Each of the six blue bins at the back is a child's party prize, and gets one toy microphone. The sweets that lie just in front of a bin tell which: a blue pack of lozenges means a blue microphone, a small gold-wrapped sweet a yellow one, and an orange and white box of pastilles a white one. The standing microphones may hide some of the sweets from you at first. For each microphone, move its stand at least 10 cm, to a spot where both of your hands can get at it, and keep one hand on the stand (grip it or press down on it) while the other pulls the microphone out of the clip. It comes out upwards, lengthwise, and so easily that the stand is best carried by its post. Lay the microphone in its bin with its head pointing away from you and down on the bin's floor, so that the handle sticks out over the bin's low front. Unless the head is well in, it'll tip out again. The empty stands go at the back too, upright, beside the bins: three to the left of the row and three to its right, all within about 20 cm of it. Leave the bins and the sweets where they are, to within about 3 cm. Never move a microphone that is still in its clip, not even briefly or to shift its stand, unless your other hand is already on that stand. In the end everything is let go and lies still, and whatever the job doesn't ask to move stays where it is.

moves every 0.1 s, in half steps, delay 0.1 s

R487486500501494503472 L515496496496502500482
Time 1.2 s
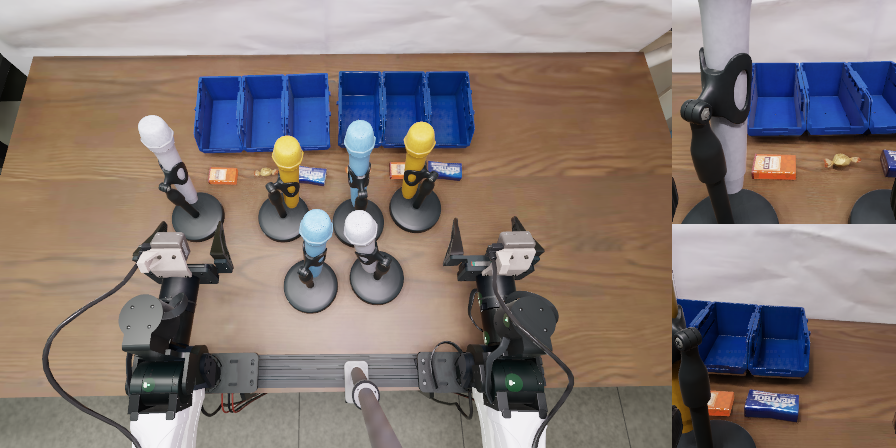C573 R560646303501509600600492500094 L435649302500515599600500500094

R473472500501488503472 L530492493491506500482
R453452500502480505487 L543486485488506501490
R441430498506474510500 L544466479493504501500
R435418497510472512500 L542460474496500500500
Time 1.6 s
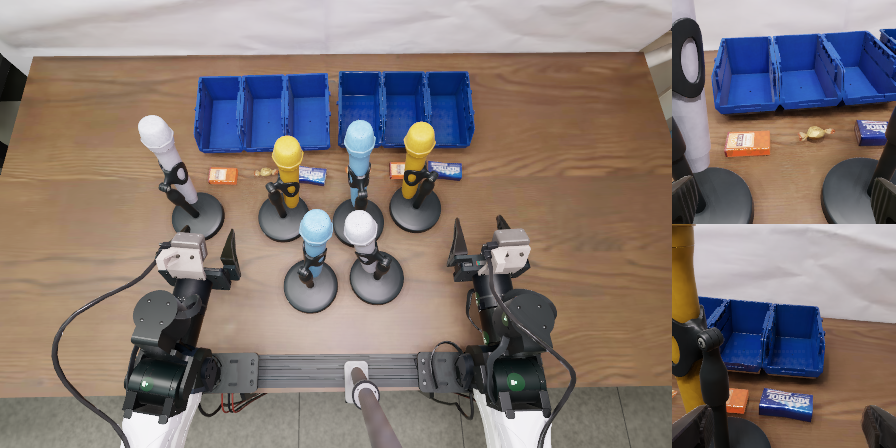C573 R556644303494510599600493506067 L443653300509525597600501491076

R431418495509470513500 L534464472496498500500
R447434494507478512500 L511468481498490499500
R448432493509478513500 L507468481499490497500
R442428492509474513500 L515472474497496496500
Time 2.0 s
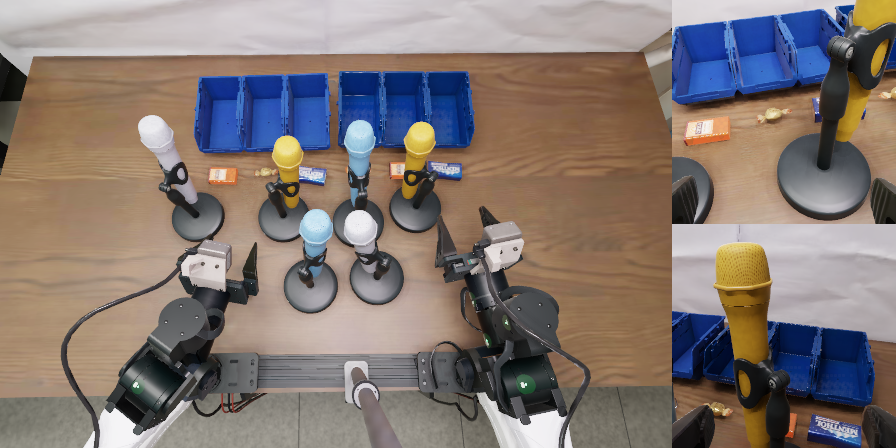C573 R545635302478507597597497523067 L453653294516532593598504482076

R445430493509476513500 L518472477
R442430492507474512500 L517472475501498494500
R435430488507472512500 L518476471499500493500
R437432487507474512500 L517472475500500491500
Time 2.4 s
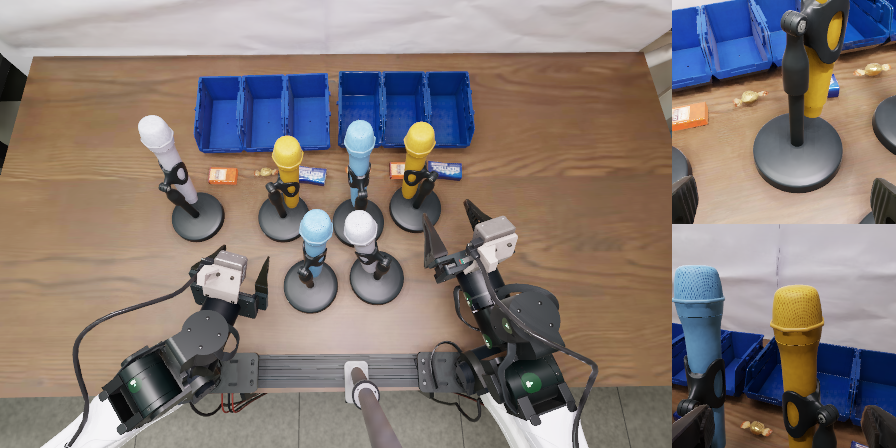C573 R536627301464503593593500536067 L460655288523538590596506473076

R436430485509474513500 L519472474503500490500
R434432486506472514500 L521476470503504490500
R440436486505476513500 L518476471503502488500
R436436485505474513500 L518474473504502487500
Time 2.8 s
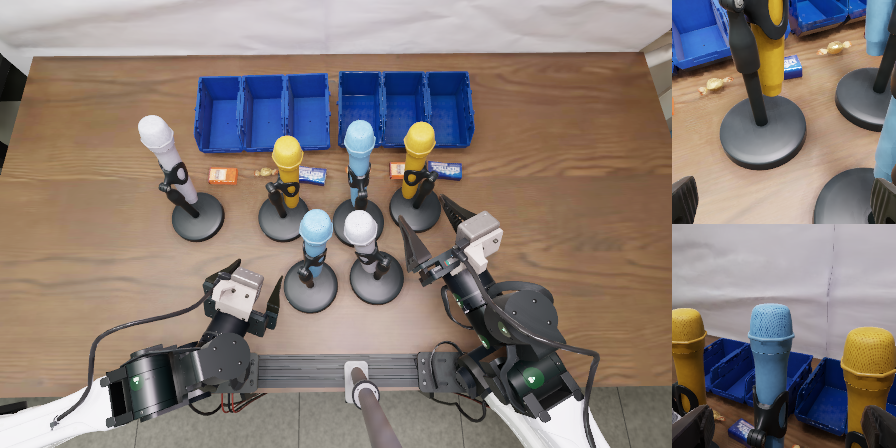C573 R525619299450499587587504550067 L465657281531541586592507463076

R429436481506472514500 L523476471503504484500
R435438484505474513500 L521476475504504482500
R431444482502474514500 L524476478504504482500
R427442480504474515500 L527480477504506482500
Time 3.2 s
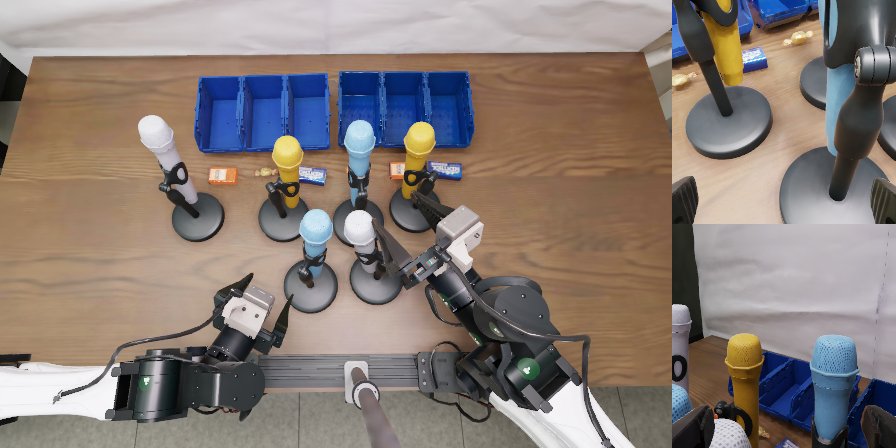C573 R514613296438494578578506562067 L470658275540540582589505454076

R434446479502476514500 L525484481504506487500
R434448481500478513500 L528490489503504488500
R428444478502476514500 L529500494504502491500
R440448482502480514500 L521508497505502498500
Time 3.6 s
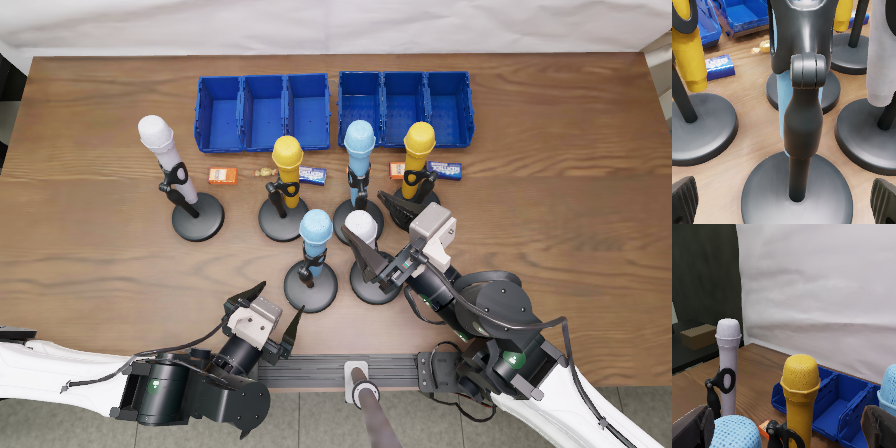C573 R502607293428490568568510573067 L476657271548537580586498449076

R446458483500482513500 L518518518506502505500
R451458483500484513500 L519516534505500504500
R452458484500484513500 L517524537505504513500
R462462486501488512500 L517528524504510520500
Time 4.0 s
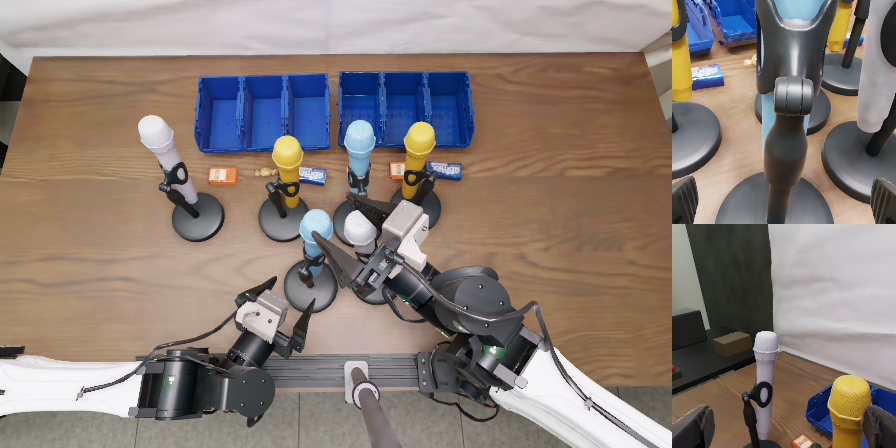C573 R494605291422488562561512579067 L480658276547533582588493453076

R470466488499490511500 L516528517503512521500
R475466488500490509500 L515524514501510516500
R478466490502492510500 L514520513501508512500
R478466490502492510500 L513518511500508509500
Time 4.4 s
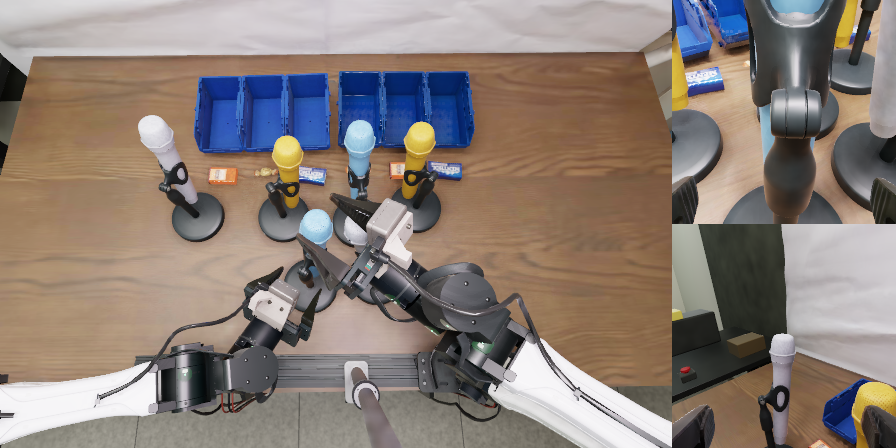C573 R490604291420487559558514580067 L482661280547534581587498451076

R478468490502492510500 L511516510500508509500
R480468490502492510500 L510514512500506509500
R481468489502492510500 L510514512501506507500
R484468488500492509500 L505512507499504506500
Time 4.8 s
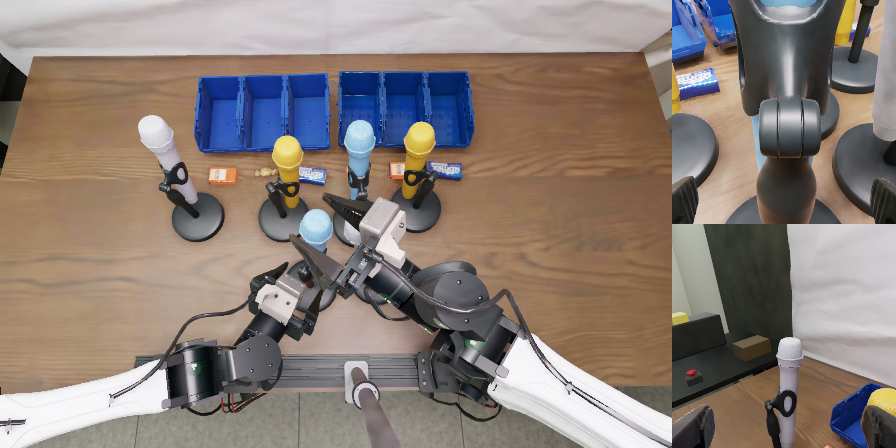C573 R488604290420487558556515581067 L484662282548535581586499449076

R487468489501494507500 L502510501499504506500
R491468491503494508500 L503504499
R491472491501496507500
R491472491501496507500
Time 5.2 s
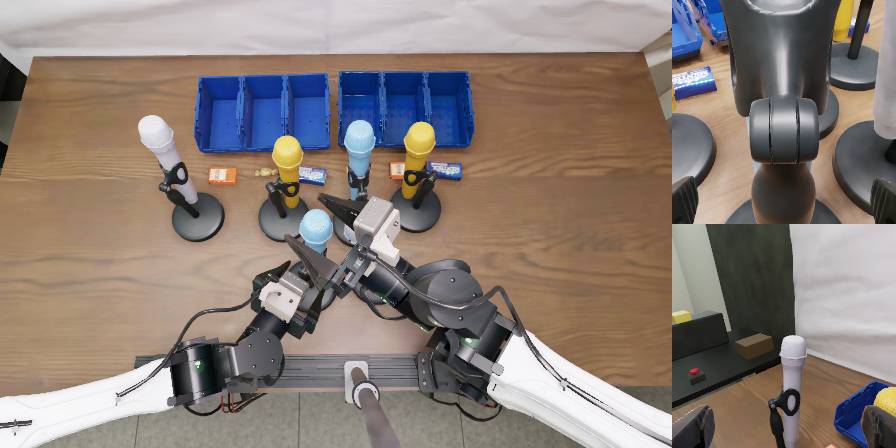C573 R487604290419487557556515582067 L484663282548536580586500449076

R493472492501496507500
R493472492503496508500
R493472492503496508500
R495474493502496505500
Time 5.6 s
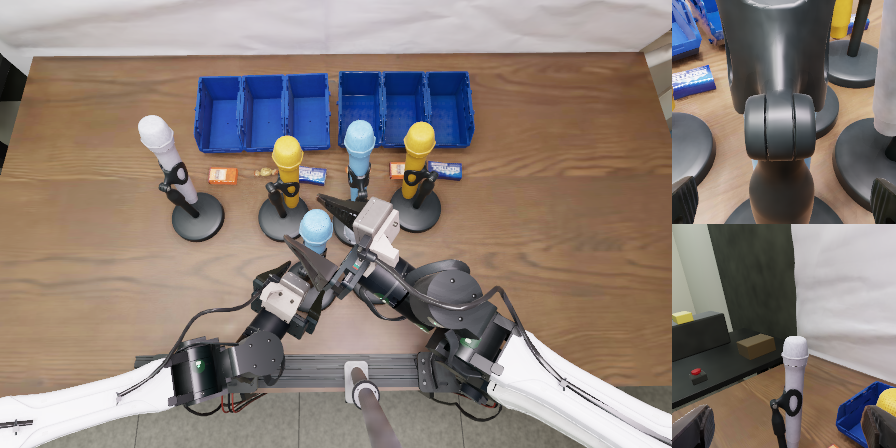C573 R487604290419487557555515582067 L484664282548536580585501448076

R495476493502496505500
R495476493502496505500
R495476493502496505500
R495476493502496505500
R495476493502496505500
R495476493502496505500
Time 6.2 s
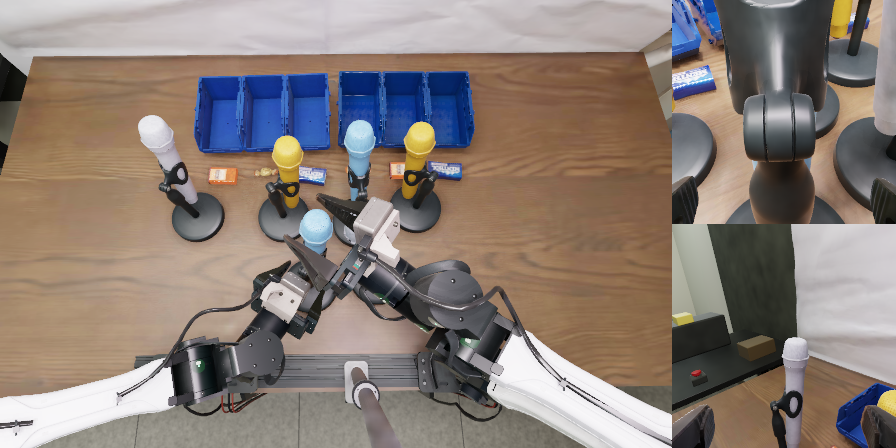C573 R487604290419487557555515582067 L484664282548536580585501448076

R495478493502496505500
R494486495
R495492496
R497494496
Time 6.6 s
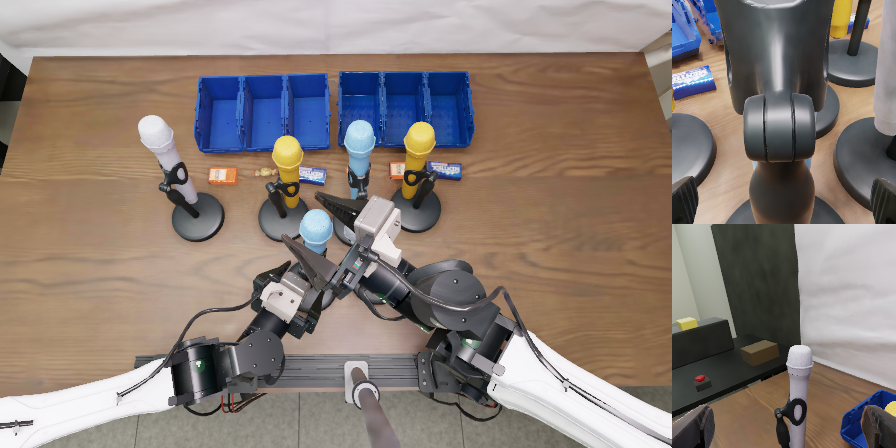C573 R486602290419485556554516583067 L484664282548536580585501448076

R497494496
R497494496
R497494496
R499494497
R499494497
R499494497
R499494497
R498494499
R498494499
R498494499 L499500502500500500460
R498494499 L499500502500500500460
R498494499 L500500500500500500460
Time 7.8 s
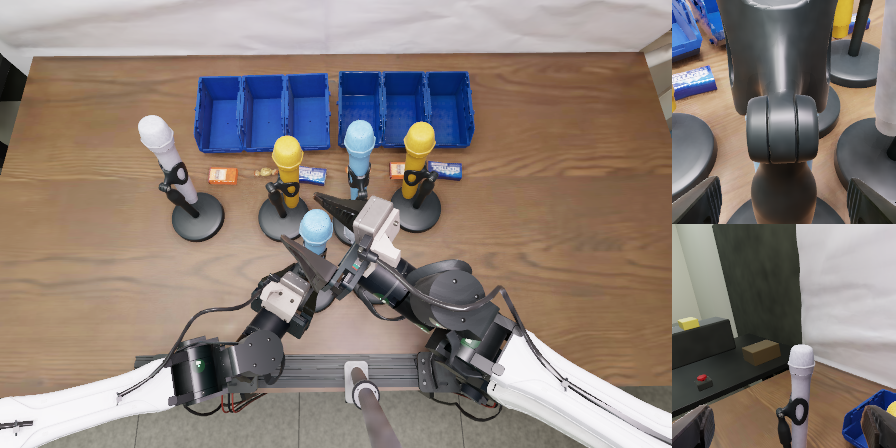C573 R486602290418485556554516583067 L484664282548536580586501448037

R499496497 L501500498500502500463
L501500498500502500475
L501500498500500500476
L501500498500500500476
